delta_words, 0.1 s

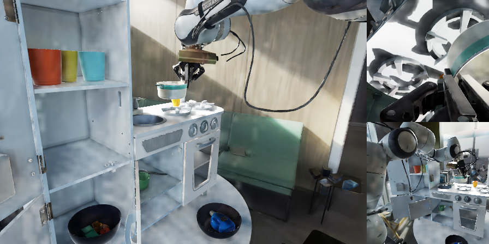R 17 99 936, -9 91 40, -99 -5 -12, 6. Camera 672, 1 27 96, 100 -4 0

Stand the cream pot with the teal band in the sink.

R left 52 down 5 near 48 ccw 14 tipleft 1 close 6
